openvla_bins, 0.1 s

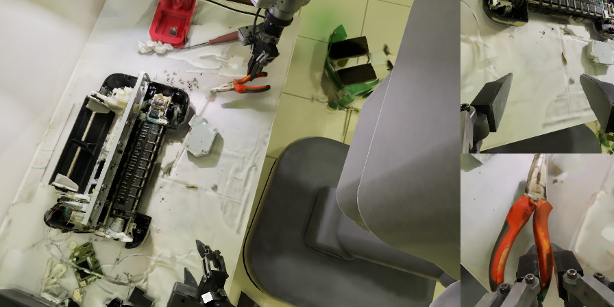R 57 -214 914, -31 61 73, -43 -78 46, 15. L -76 209 665, -38 -35 86, 37 -91 -20, 66. Camera 864, 0 -28 -96

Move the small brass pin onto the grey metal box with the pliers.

129 133 125 129 134 129 0 132 125 130 132 134 124 169
